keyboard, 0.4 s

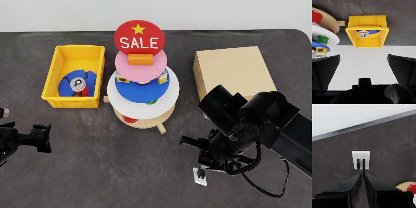R 107 562 166, -26 96 -8, -94 -24 24, 4. L -294 505 243, 8 65 76, -100 4 7, 84. Camera 734, -1 86 51, 100 1 0

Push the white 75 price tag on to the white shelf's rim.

R> a1 r15 w17 k1 j10 x4 L> d46 f1 s2 i4 e8 l3
